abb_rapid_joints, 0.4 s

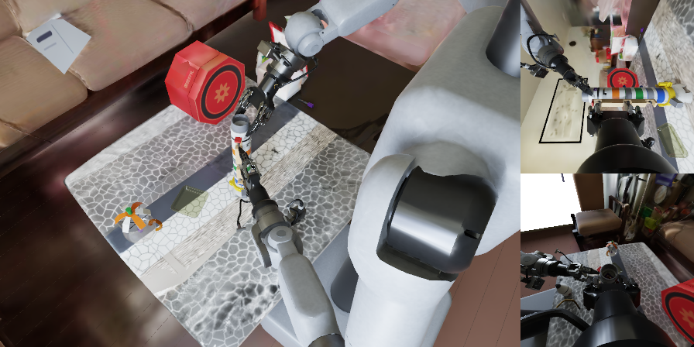R joints 28 39 -85 105 68 -22 -16, 461 -19 303, 20 63 -75, 95 -30 -1, 56. L joints 76 -63 5 -97 75 6 -22, 433 19 240, 86 -51 -1, -1 2 -100, 67. Camera 28 449 992, 36 -46 -82, -79 -62 0
T_ROB_R: MoveAbsJ [27.8,38.7,-84.8,105.0,67.7,-21.9,-16.3], vmax, fine, tool0;
T_ROB_R: g_MoveTo 56.0;
T_ROB_L: MoveAbsJ [76.3,-63.3,5.4,-96.6,75.1,6.3,-22.0], vmax, fine, tool0;
T_ROB_L: g_MoveTo 66.7;

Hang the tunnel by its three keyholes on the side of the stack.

T_ROB_R: MoveAbsJ [27.7,38.7,-84.8,105.0,67.7,-21.9,-16.4], vmax, fine, tool0;
T_ROB_R: g_MoveTo 14.6;
T_ROB_L: MoveAbsJ [75.8,-63.9,5.7,-94.4,75.2,5.7,-23.6], vmax, fine, tool0;
T_ROB_L: g_MoveTo 25.5;
